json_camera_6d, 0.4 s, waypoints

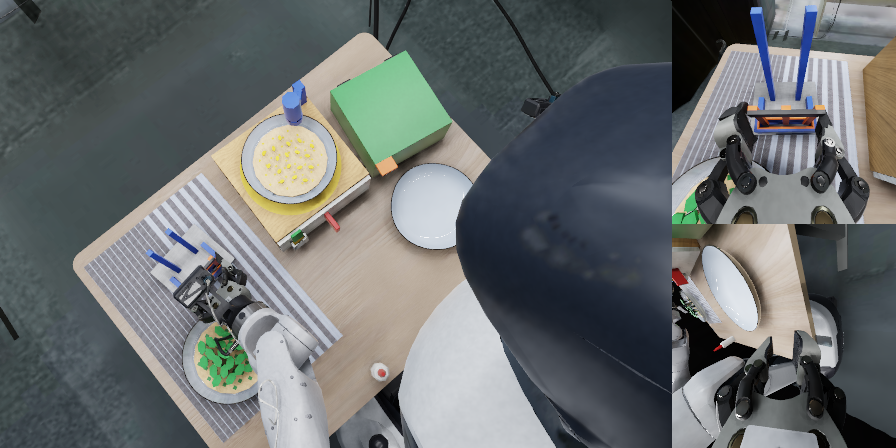R 371 -91 1105, -54 34 77, 78 -14 61, 27. L -256 98 1073, -69 -45 56, 63 -76 17, 84. Camera 1134, 0 -20 -98
{"right": {"position": [0.371, -0.091, 1.105], "rotation": [-0.317, -0.929, 0.193, 0.778, -0.139, 0.613], "gripper": 0.027}, "left": {"position": [-0.256, 0.098, 1.073], "rotation": [-0.347, -0.471, -0.811, 0.632, -0.756, 0.169], "gripper": 0.084}}

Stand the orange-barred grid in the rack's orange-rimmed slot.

{"right": {"position": [0.342, -0.086, 1.104], "rotation": [-0.325, -0.926, 0.192, 0.771, -0.142, 0.621], "gripper": 0.026}, "left": {"position": [-0.255, 0.099, 1.074], "rotation": [-0.348, -0.471, -0.810, 0.632, -0.756, 0.168], "gripper": 0.100}}
